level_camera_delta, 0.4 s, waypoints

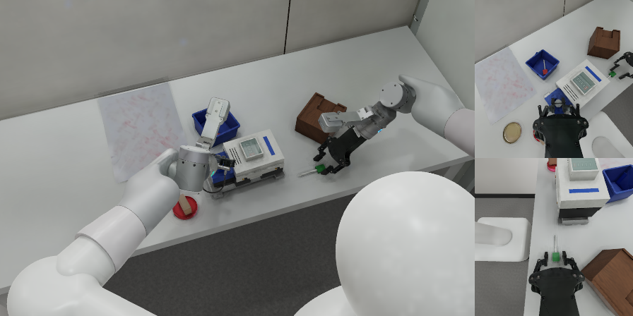R 222 1087 672, -60 77 -22, -35 0 94, 38. L -51 1006 637, 16 78 61, 97 1 -26, 18. Camera 1119, 0 84 54, 100 0 0

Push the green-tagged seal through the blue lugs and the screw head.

R500512501500499500499 L499499500499511500482
